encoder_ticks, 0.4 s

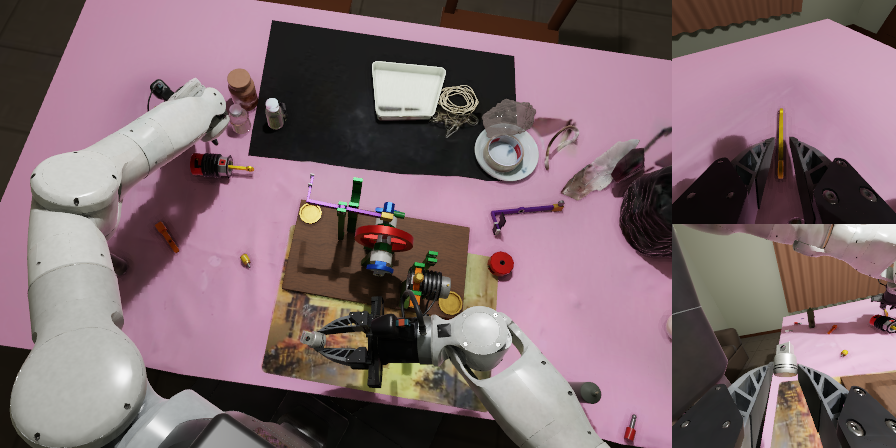R joints -28 -38 -5 -107 58 -1 56, 196 42 169, -50 83 -26, 86 44 -25, 27. L joints 24 -36 9 -49 -144 -11 58, 447 632 32, 10 67 -73, 99 -15 0, 18. Camera 152 -5 960, 28 17 -95, 53 -85 0
1727,1612,1988,830,2702,2037,2680,27,2316,1643,2146,1493,411,1924,2704,18

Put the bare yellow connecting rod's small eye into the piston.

1727,1612,1988,830,2702,2037,2679,0,2335,1615,2143,1563,400,1949,2673,18
